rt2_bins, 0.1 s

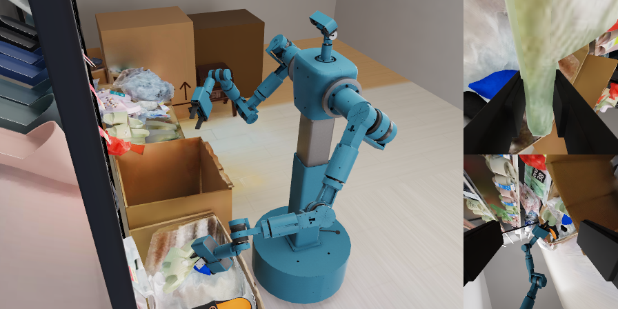R 545 -167 1043, 50 77 -39, -34 -24 -91, 71. L 691 398 769, 43 -59 -68, 49 -48 73, 20. Base. Camera 884 1466 1992, -25 -79 -56, -95 30 0

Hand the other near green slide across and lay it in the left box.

0 128 128 128 128 128 128 0 128 134 117 131 131 129 255 128 128 128
